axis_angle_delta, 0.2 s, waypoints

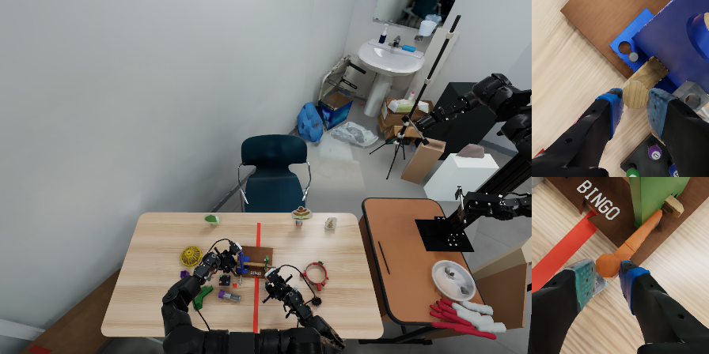R 298 -70 49, 56 48 -68, 65 -76 0, 15. L 386 90 61, 32 -36 -88, -76 -64 -2, 18. Camera -68 -62 1273, 62 0 -78, -1 -100 -1

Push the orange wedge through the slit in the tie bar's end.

right position: 0.3 0.0 0.1; rotation: -0.55 0.76 -0.35 0.7; gripper: 0.0
left position: 0.0 0.0 0.0; rotation: -0.96 0.22 0.18 0.3; gripper: 0.0
